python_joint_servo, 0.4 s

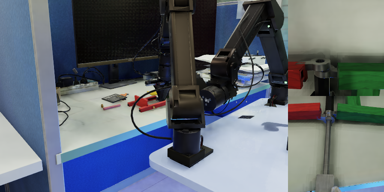R joints 86 131 87 -55 58 98, 165 68 16, 82 -14 -55, -16 -99 2, 15. L joints -42 117 83 -47 -7 -32, 318 41 16, 18 -2 -98, -16 -99 0, 11. Camera -294 702 267, 71 -65 -26, -68 -74 0
right.servo_j([1.498, 2.292, 1.525, -0.956, 1.005, 1.718])
right.gripper.move(0.015)
left.servo_j([-0.734, 2.040, 1.449, -0.817, -0.124, -0.562])
left.gripper.move(0.011)

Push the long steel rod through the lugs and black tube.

right.servo_j([1.464, 2.269, 1.496, -0.895, 1.006, 1.668])
right.gripper.move(0.000)
left.servo_j([-0.734, 2.041, 1.449, -0.825, -0.113, -0.561])
left.gripper.move(0.000)
